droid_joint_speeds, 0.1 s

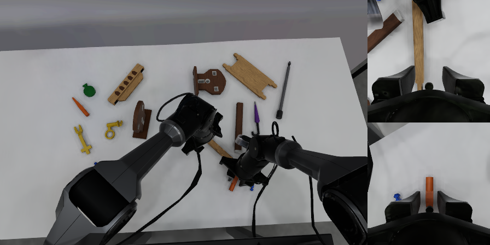R joints 17 126 -54 24 38 29, 236 -145 15, -26 14 -95, 48 88 0, 29. L joints -44 141 -111 -6 62 -84, 348 -47 77, -4 -15 -99, -70 71 -8, 43. Camera 177 18 774, 31 -1 -95, -3 -100 0

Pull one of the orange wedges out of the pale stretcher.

[0.00, 0.00, 0.00, 0.00, 0.00, 0.00, 0.71, 0.00, 0.02, -0.05, 0.00, 0.03, 0.00, 0.58]
